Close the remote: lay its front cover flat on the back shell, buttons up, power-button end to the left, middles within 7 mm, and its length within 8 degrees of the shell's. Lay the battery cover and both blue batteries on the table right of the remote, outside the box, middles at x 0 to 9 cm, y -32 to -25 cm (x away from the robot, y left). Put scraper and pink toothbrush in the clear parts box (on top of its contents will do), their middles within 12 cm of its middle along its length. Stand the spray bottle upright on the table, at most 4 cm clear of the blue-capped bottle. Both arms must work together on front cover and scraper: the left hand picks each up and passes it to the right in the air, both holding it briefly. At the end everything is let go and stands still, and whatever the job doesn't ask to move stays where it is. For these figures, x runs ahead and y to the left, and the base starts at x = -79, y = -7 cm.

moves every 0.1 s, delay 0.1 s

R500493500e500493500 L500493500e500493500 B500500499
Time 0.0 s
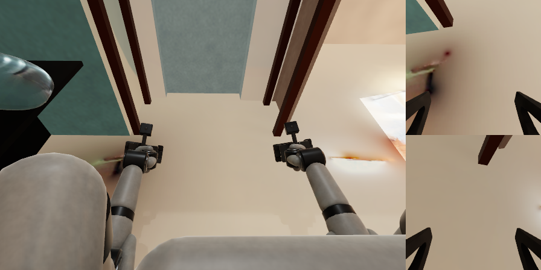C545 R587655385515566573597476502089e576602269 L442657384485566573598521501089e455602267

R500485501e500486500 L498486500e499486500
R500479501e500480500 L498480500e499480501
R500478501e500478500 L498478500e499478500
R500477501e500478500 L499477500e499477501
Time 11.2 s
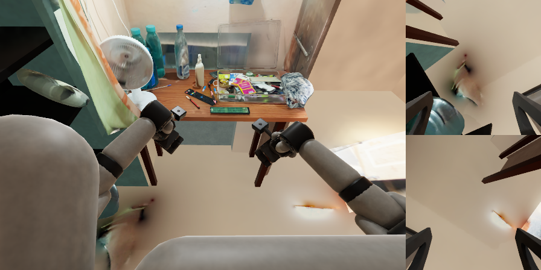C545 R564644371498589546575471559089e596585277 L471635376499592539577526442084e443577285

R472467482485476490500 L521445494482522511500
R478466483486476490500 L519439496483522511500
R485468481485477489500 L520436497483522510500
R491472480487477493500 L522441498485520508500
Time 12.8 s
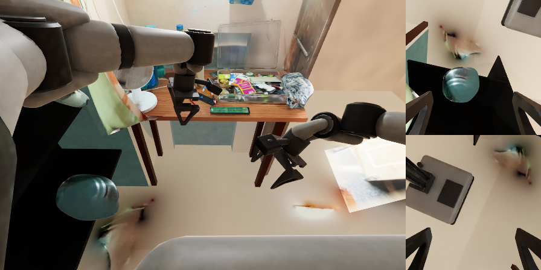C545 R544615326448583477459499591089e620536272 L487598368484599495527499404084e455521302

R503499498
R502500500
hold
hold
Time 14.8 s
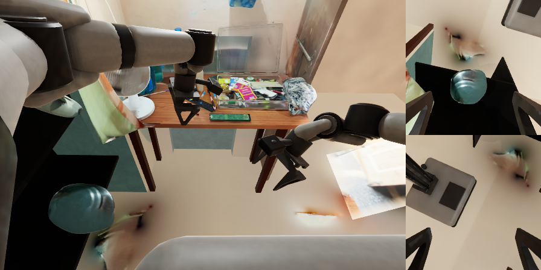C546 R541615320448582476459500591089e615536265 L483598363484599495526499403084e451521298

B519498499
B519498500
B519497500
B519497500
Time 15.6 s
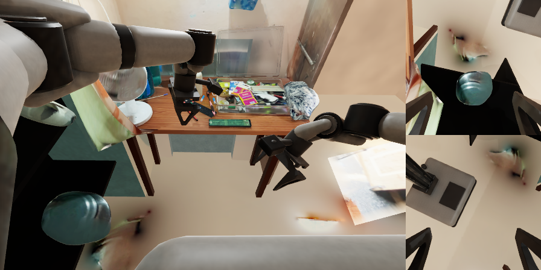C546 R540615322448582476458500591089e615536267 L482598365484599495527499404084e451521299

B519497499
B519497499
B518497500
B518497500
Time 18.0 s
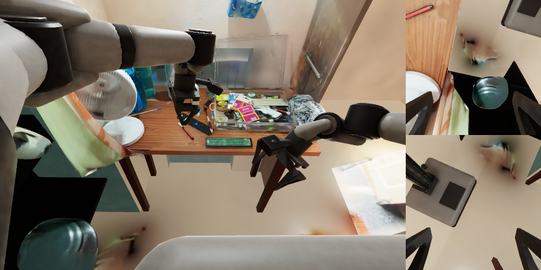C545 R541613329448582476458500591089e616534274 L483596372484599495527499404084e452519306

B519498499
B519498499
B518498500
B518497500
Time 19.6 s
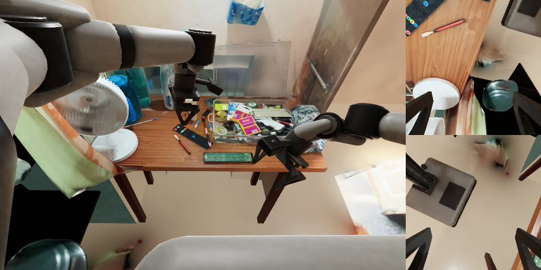C546 R542617326448582476458500591089e617538271 L484600369484599495527499404084e452523302

B519497500
B518498500
B518498499
B518498499
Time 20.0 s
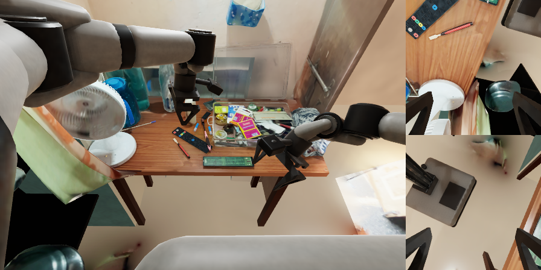C546 R540616325448582476458500591089e615537271 L482599368484599495527499404084e451522302

B519497500
B519497500
B519497500
B519497500
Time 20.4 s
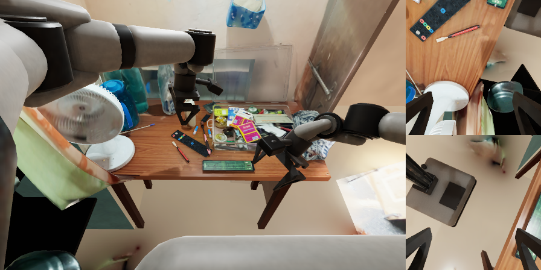C546 R541617326448582476458500591089e617538272 L483600369484599495527499404084e452523303

B519497499
B519497499
B519497500
B519497500
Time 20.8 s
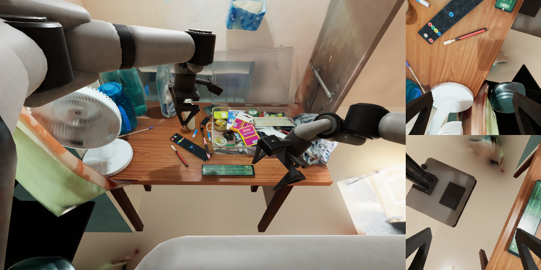C546 R543616326448582476458500591089e618537272 L485600369484599495527499404084e454522303

B519497500
B519497500
B518497500
B518497499
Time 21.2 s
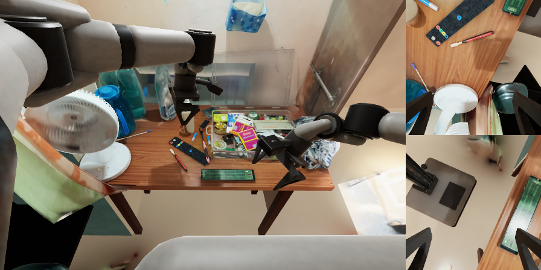C546 R541616325448582475457500590089e616537271 L482600367484599495528499404084e451522301

B518497499
B519497500
B519498500
B519498500
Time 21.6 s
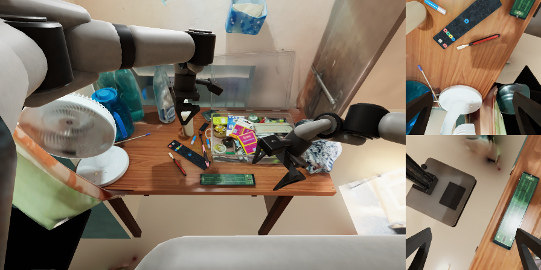C545 R540617326448582476459500591089e615538271 L483600370484599495526499403084e451523304

B519498499
B519497499
B519497500
B519497500
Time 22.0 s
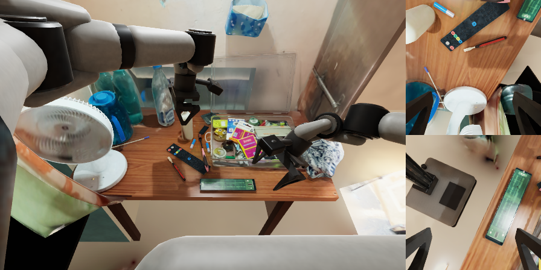C546 R541614327448582476458500591089e616535272 L484598370484599495527499404084e452520304

B519497500
B519497499
B519497499
B519497500
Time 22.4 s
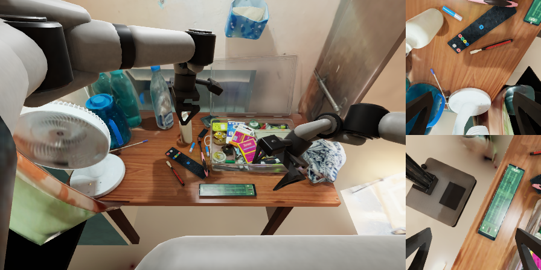C546 R541614323448582475457500590089e617535269 L483598365484599495528499404084e452520299

B518497500
B518497500
B518497500
B519497499
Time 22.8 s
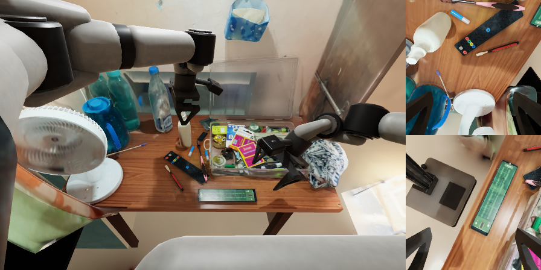C546 R543616329448582476458500591089e619537275 L485599372484599495527499404084e454522306

B519497499
B519497500
B519497500
B519498500
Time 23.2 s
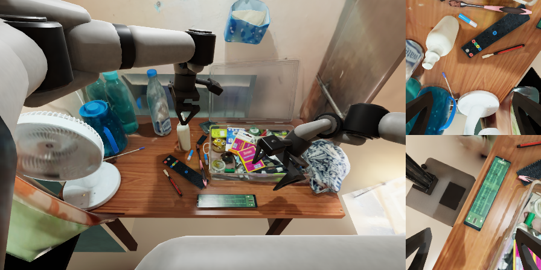C546 R538617328448582476458500591089e614538274 L481600371484599495527499404084e449523305

B519498500
B519498499
B514498500
B509498500
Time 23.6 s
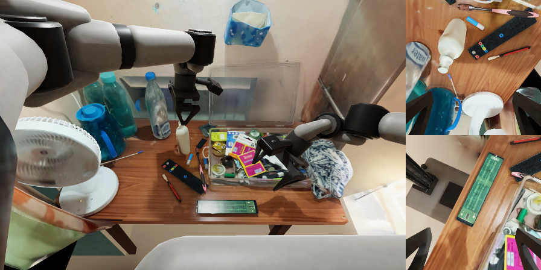C546 R540616324448582476458500591089e615537269 L482600367484599495527499404084e451522301

hold
hold
hold
hold
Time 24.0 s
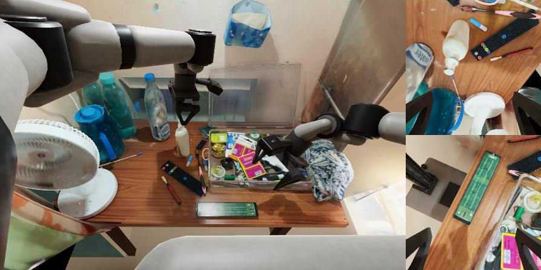C546 R545618323448582476458500591089e621539269 L488601367484599495527499404084e456524301

L499507508500507500474
L499515515500514500474
L497523519499516500486
L496529518499517500500
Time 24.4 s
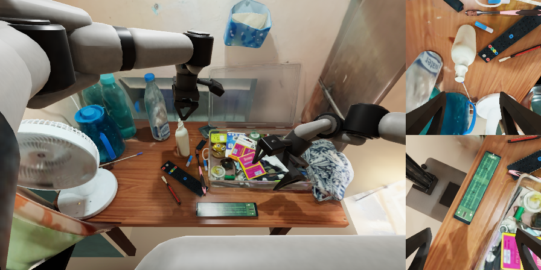C546 R545618323448582476458500591089e621539269 L488605372483599498510500401056e457526301

L496530510499510500500
L495529503
L495528501
L495527501
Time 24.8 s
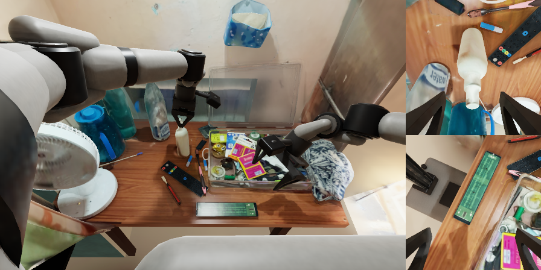C546 R545618323448582476458500591089e621539269 L486616374483598499501499400057e457532303

L497520501
L498513501
L499506502
L499502502
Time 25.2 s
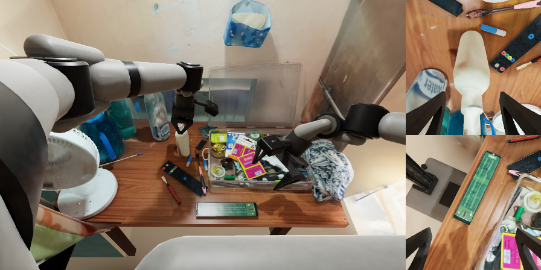C546 R545618323448582476458500591089e621539269 L486621374483599498501499400057e457535303

L499501501
L499501502
L499501502
L499501501
hold
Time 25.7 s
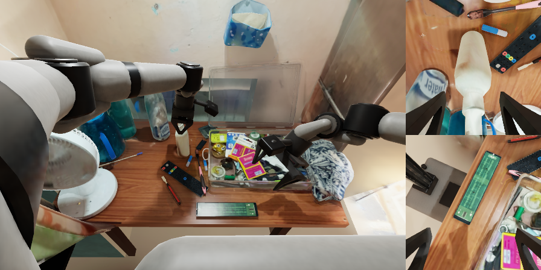C546 R545618323448582476458500591089e621539269 L485621374483599499501499400057e458536303

hold
hold
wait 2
L500499500500500500460
L500499500500500500460
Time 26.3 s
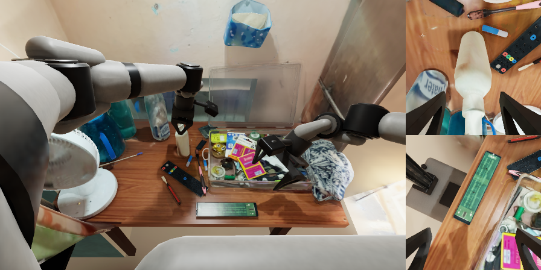C546 R545618323448582476458500591089e621539269 L485622374483599499501499400050e458536303

L500499500500500500460
L500499500500500500478
L500499500500500500481
L500499500500500500482
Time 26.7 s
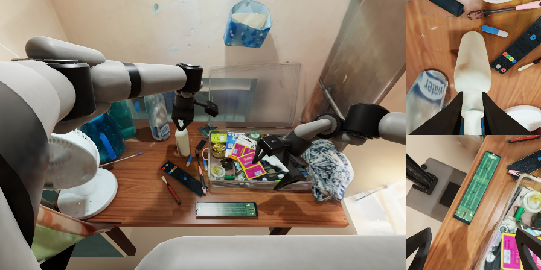C546 R545618323448582476458500591089e621539269 L485622374483599499501499400019e458536303

L500499500500500500482
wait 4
L500492501
L500484501
L493486514500507500490
L485490527501513500490
L477497534501514501490
L480501532499514501490
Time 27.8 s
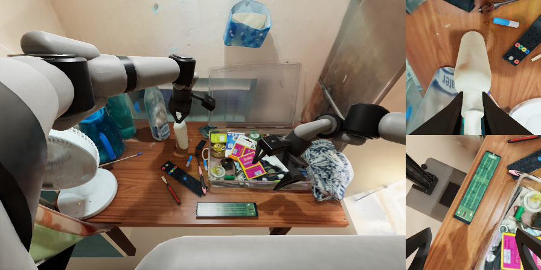C546 R545618323448582476458500591089e621539269 L480617384484599504486501401019e459535304

L489506520498511500490
L498508509498507500490
L502510503499504500490
L502510501
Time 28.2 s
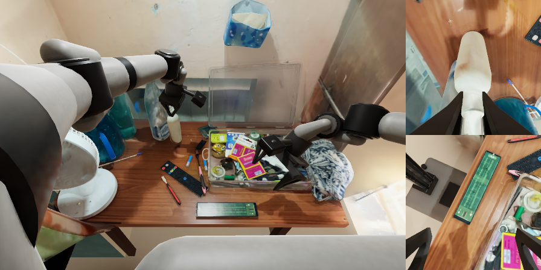C546 R545618323448582476458500591089e621539269 L477620390484599504476500403019e462538305

L501506499
hold
hold
hold
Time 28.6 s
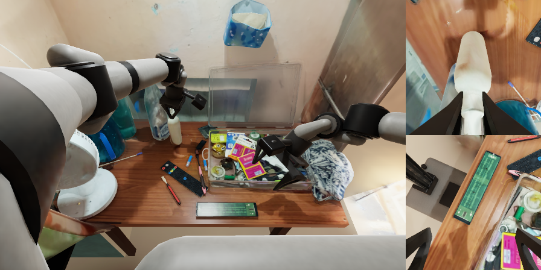C546 R545618323448582476458500591089e621539269 L477622390484599504475500403019e463539306

L500500500500500500525
L500500500500500500525
L501500500500500500521
hold
hold
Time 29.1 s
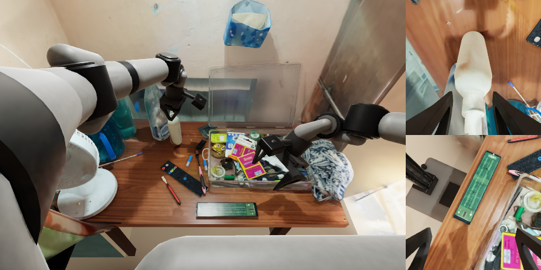C546 R545618323448582476458500591089e621539269 L477622390484599504475500403042e463539306

hold
hold
L502486499
L504473499
L512467495500505499500
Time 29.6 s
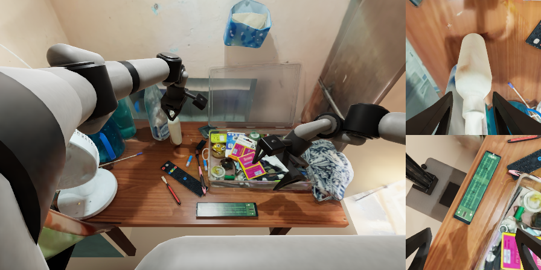C546 R545618323448582476458500591089e621539269 L479620390485599504475500403042e462538305

L515468493501508497500
L527497482499518493500
L537522474499526489500
L540537466498529487500
